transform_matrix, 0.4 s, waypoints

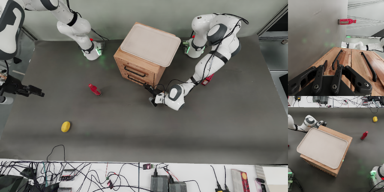R 415 -490 97, -60 -73 -32, -12 -31 94, 40. Camera 841 -464 1046, -34 -4 -94, -1 100 -4
matrix: 0.793 -0.120 -0.598 0.415 -0.602 -0.313 -0.735 -0.490 -0.099 0.942 -0.320 0.097; gripper: 0.040

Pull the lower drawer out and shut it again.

matrix: 0.795 -0.116 -0.595 0.399 -0.599 -0.305 -0.741 -0.499 -0.095 0.945 -0.312 0.098; gripper: 0.000
